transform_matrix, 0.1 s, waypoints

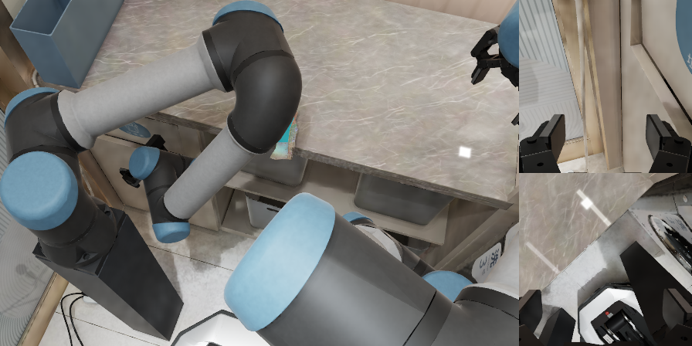R 329 -339 314, -2 -1 -100, -67 -74 2, 85. L 287 414 -242, 16 83 -54, 97 -23 -6, 58. Camera -219 -115 947, 44 14 -89, 30 -95 0
right matrix: 0.738 -0.675 -0.017 0.329 -0.675 -0.738 -0.007 -0.339 -0.008 0.016 -1.000 0.314; gripper: 0.085
left matrix: 0.173 0.972 0.159 0.287 0.512 -0.227 0.828 0.414 0.841 -0.062 -0.537 -0.242; gripper: 0.058

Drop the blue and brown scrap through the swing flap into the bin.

left matrix: 0.174 0.972 0.156 0.286 0.508 -0.224 0.832 0.412 0.844 -0.065 -0.533 -0.242
